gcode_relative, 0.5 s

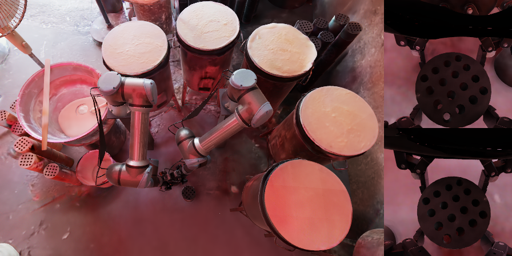R -290 49 74, -14 40 -91, 94 35 0, 82. L -313 113 76, 15 -40 -90, -94 -35 0, 85. Camera -571 -51 1834, 37 -1 -93, -3 -100 0

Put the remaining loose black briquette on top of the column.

T1 G91 G1 X0.5 Y-0.3 Z0.7 A0.0 B0.0 C0.0 S60.2
T2 G91 G1 X0.0 Y-0.1 Z1.2 A0.0 B0.0 C0.0 S59.6
